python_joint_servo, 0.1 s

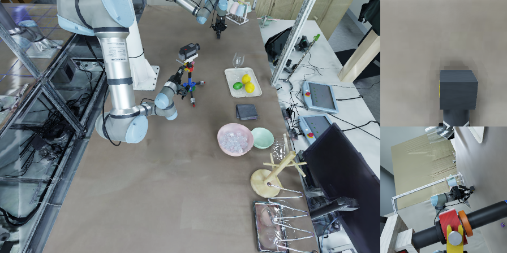R joints 19 -78 84 35 84 122, 342 -150 221, 32 95 0, -33 11 -94, 18. L joints -59 -109 -73 -102 -113 57, 604 635 23, 0 33 -95, -100 2 0, 26. Camera 439 -1150 1009, -3 58 -82, 100 6 0
right.servo_j([0.325, -1.359, 1.471, 0.617, 1.471, 2.137])
right.gripper.move(0.018)
left.servo_j([-1.034, -1.908, -1.280, -1.786, -1.966, 0.986])
left.gripper.move(0.026)

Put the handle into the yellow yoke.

right.gripper.move(0.000)
left.servo_j([-1.074, -1.878, -1.413, -1.680, -2.008, 1.026])
left.gripper.move(0.000)
